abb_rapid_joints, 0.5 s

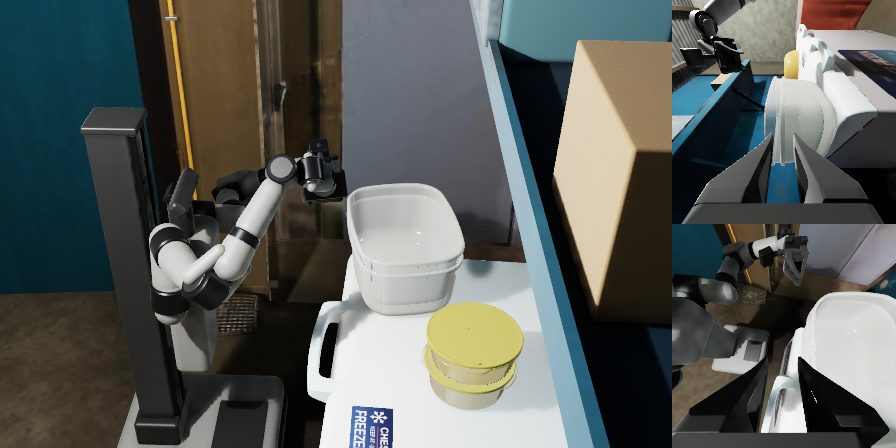R joints -89 56 -24 -109 43 54 -96, 384 -43 269, -5 65 -76, 99 15 6, 35. L joints 14 71 49 -123 39 -58 -50, 401 206 144, 29 -96 1, 1 0 -100, 24. Torso joints 280. Base. Camera 470 -1609 1264, -3 83 -56, 100 4 0
T_ROB_R: MoveAbsJ [-89.1,56.0,-24.3,-109.4,42.7,53.9,-96.3], vmax, fine, tool0;
T_ROB_R: g_MoveTo 35.3;
T_ROB_L: MoveAbsJ [13.5,70.6,48.8,-122.6,38.6,-57.9,-50.3], vmax, fine, tool0;
T_ROB_L: g_MoveTo 24.4;
Set_torso [280.0];
Set_base [0.0,0.0,0.0];

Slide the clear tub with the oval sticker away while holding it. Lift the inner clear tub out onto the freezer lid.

T_ROB_R: g_MoveTo 36.4;
T_ROB_L: g_MoveTo 24.5;
Set_base [24.9,2.6,0.2];
